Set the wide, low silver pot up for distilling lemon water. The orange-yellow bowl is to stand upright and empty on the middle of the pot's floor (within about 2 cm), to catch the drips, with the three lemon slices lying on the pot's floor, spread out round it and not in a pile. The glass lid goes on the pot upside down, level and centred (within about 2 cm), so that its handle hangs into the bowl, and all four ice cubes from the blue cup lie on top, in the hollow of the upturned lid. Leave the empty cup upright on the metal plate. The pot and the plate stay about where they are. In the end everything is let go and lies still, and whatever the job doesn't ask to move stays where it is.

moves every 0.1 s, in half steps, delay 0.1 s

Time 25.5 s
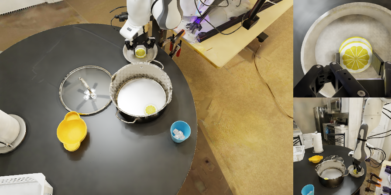C564 R495728421500600500600500509057e522562444

hold
hold
R497502497
R497502497
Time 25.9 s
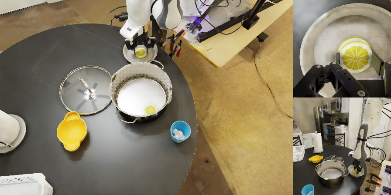C564 R495728421501600501600499509057e522561444

hold
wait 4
R500488500
R500476500
R500438492500504500490
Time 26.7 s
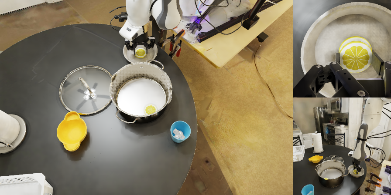C564 R495728421501600501600499508057e525560445

R502400483500508502490
R507358461500518502490
R518328446500526502490
R531324425500536500490
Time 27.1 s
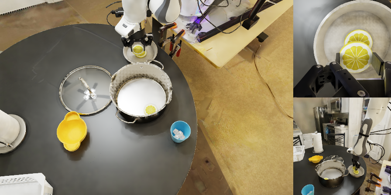C564 R492714417501600504600499502057e535554453

R534332410500542500490
R529374380500542500490
R521416357502542501490
R519464341506538501490
